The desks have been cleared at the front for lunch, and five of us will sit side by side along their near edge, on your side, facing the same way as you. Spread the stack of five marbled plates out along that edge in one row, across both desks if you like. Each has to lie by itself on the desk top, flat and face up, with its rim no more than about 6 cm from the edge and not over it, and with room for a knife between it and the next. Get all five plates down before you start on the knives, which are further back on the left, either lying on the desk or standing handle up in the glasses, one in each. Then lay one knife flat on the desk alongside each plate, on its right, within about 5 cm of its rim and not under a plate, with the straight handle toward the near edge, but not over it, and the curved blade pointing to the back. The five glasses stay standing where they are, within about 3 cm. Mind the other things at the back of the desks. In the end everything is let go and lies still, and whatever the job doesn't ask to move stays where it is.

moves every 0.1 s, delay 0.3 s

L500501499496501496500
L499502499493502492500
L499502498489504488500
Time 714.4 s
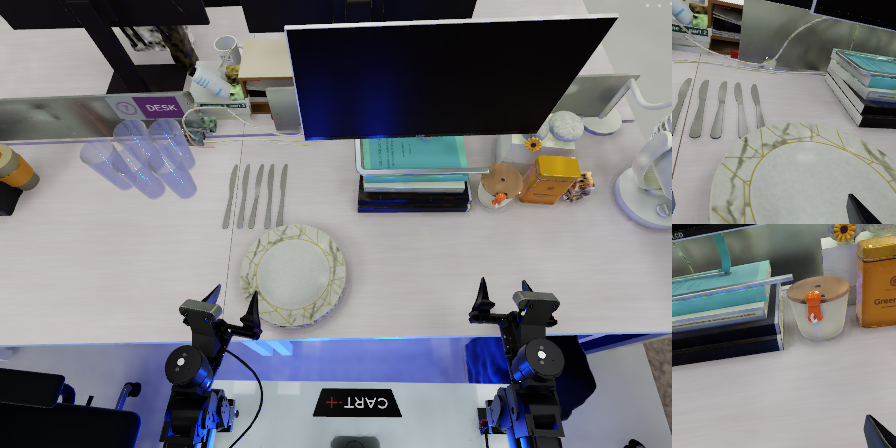C563 R578696317500514599598518497088 L438694314527513595595480476088

L501502498488506485500
L503502497488506485500
L503501497489506486500
L502500497490505487500
L502501497490505487500
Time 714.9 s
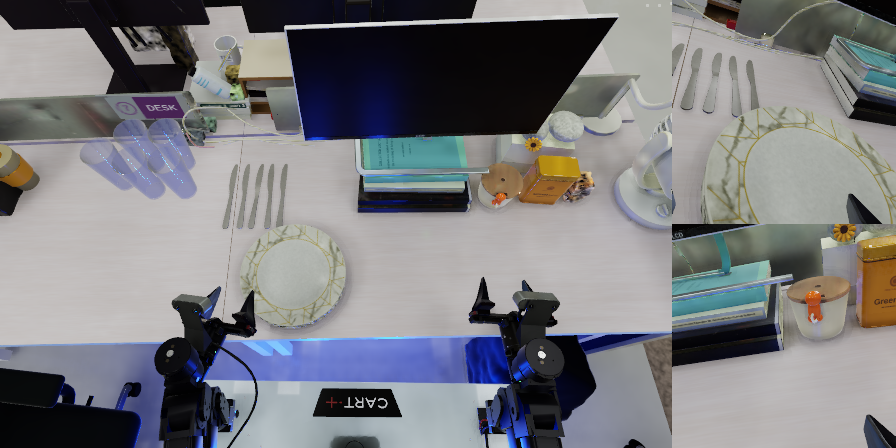C563 R578696317500514599598518497088 L437696314532523592590462478088

L502501497489506486500
L501501497489506486500
L502500496489506486500
L502500496490506487500
L502500497490506488500
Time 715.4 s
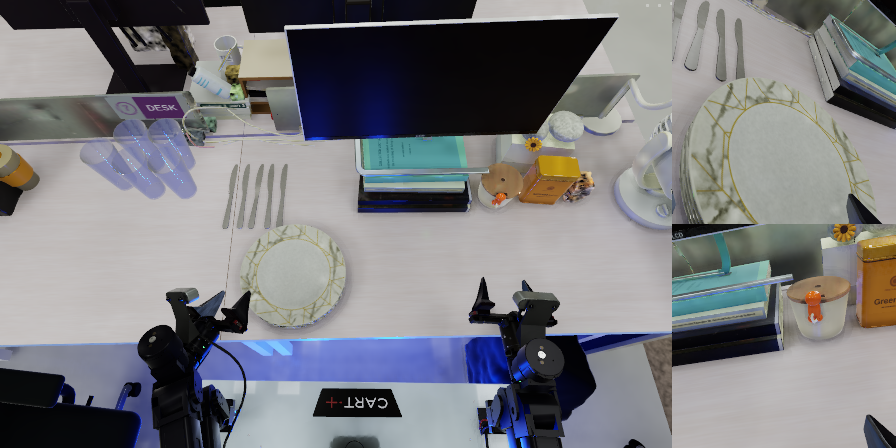C563 R578696317500514599598518497088 L436698313543531585578440483088

L502500497490506488500
L502500496490506487500
L502501496490506486500
L502500496490505486500
L502499496491505486500
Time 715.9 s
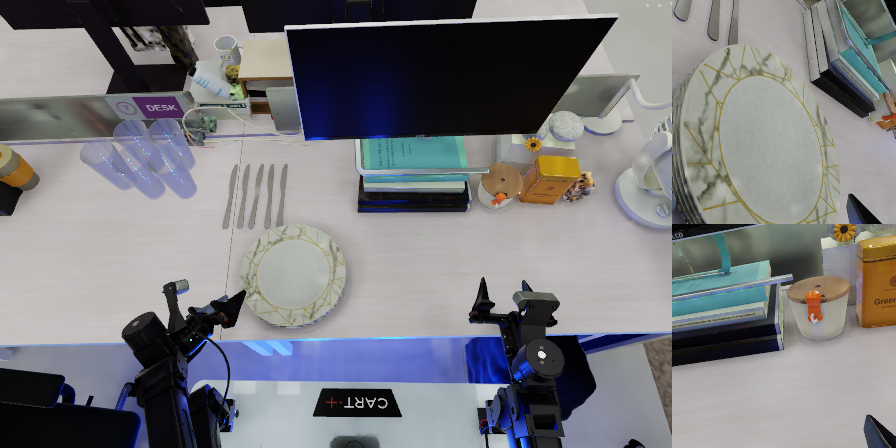C563 R578696317500514599598518497088 L435700312555536575562422492088

L502499496491505486500
L502499496491505486500
L502498496490505485500
L502498496490505484500
L502497496491505485500
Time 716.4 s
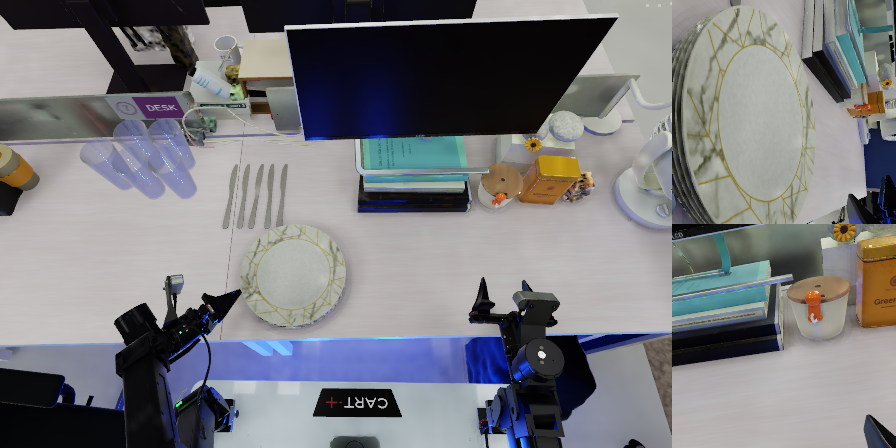C563 R578696317500514599598518497088 L435702311567537564545411505088

L502496497492504486500
L502495498496502491500
L502494499499500495500
L501494500501499497500
L501495500501499497500
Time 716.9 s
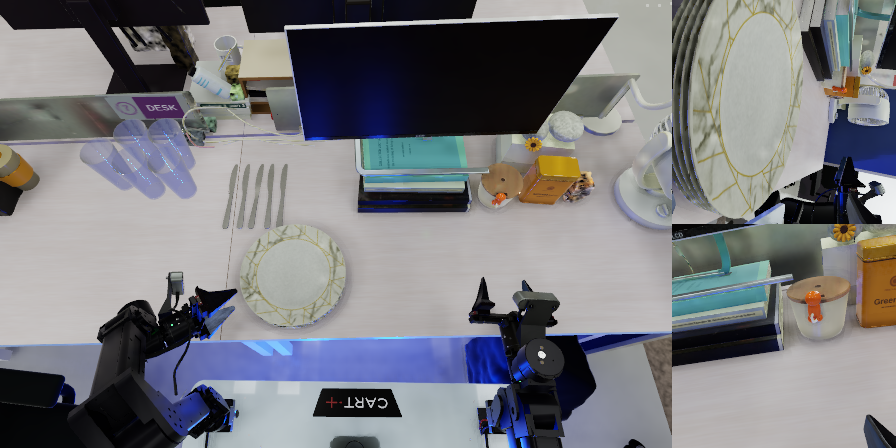C563 R578696317500514599598518497088 L435703310578533553528406518088

L501495500501499497500
L501495500501499497500
L501496500
L501498500
hold
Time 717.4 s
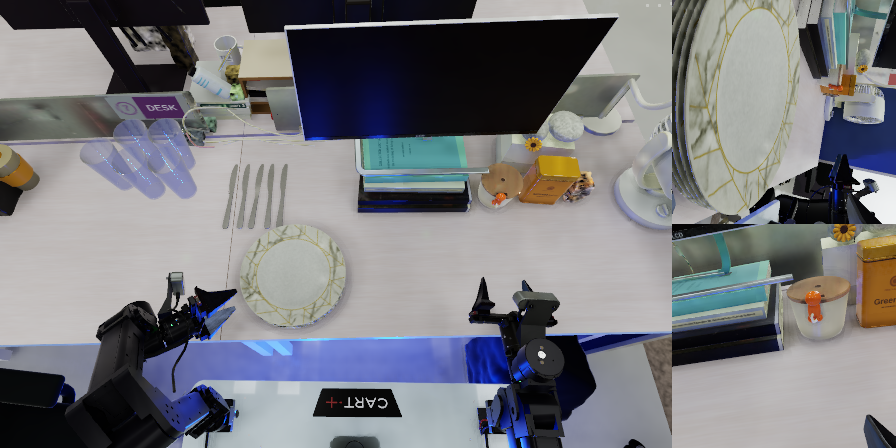C563 R578696317500514599598518497088 L435703310579532553526405518088

hold
hold
L502505502
L504511505
L504512506
L504509506
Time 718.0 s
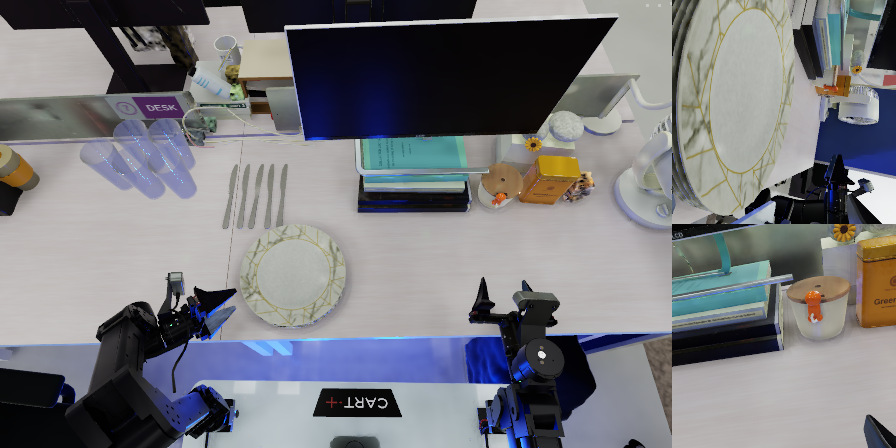C563 R578696317500514599598518497088 L435702310579530553524405518088

L505505506
L506502507
L506501507
L505500506
L504500505
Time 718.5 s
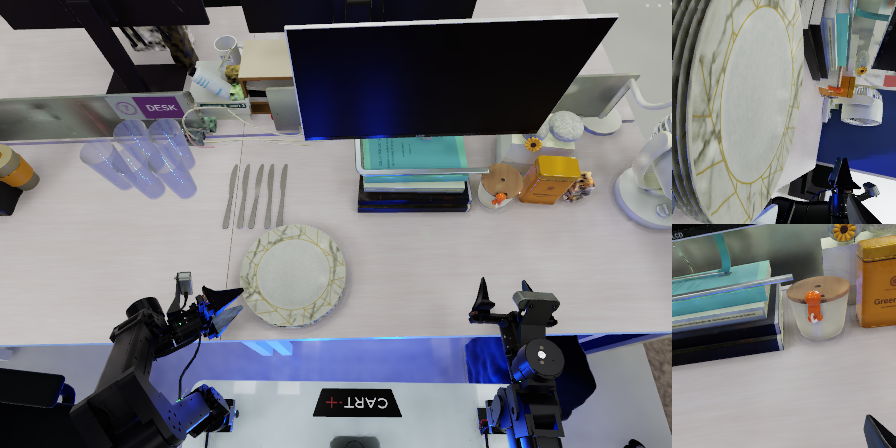C563 R578696317500514599598518497088 L438706312579530553524405518088

L503500505
L502500504
L501500504
L501502503
L501503503
